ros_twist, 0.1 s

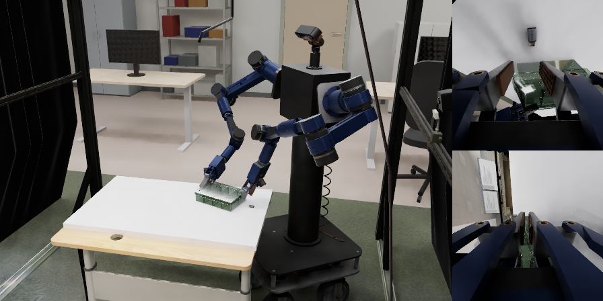R 455 -80 38, 72 60 -34, -22 -27 -94, 5. L 304 100 50, 21 -34 -92, 86 51 0, 40. Camera 980 1676 882, -32 -88 -34, -94 34 0

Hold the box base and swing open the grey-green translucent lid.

right_twist: {linear: {x: 0.000, y: 0.000, z: 0.000}, angular: {x: 0.00, y: 0.00, z: 0.00}}
right_gripper: {position: 0.000}
left_twist: {linear: {x: 0.011, y: -0.001, z: 0.037}, angular: {x: 0.00, y: 0.02, z: 0.03}}
left_gripper: {position: 0.040}
